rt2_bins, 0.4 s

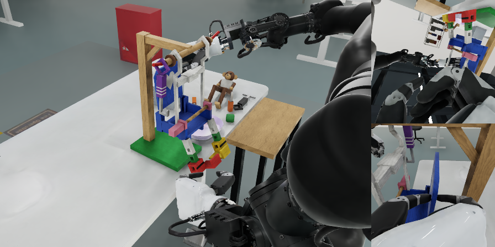R 514 -26 262, -3 93 -36, 100 4 1, 7, tips -4 116 200, -6 147 204, -16 119 142, -33 122 143, -50 129 144. L 242 251 209, 28 -96 -5, 91 28 -29, 29, tips 40 106 199, 44 159 203, 41 120 137, 59 124 134, 77 131 132. Camera -9 727 686, 46 -70 -55, -83 -55 1

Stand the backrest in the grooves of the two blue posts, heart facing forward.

0 128 128 127 128 128 128 255 128 128 128 128 128 128 128 128 128 128 128 128 128 128 128 128 128 128 128 128 128 162 128 128 128 128 128 128 128 128 128 128 128 128 128 128 128
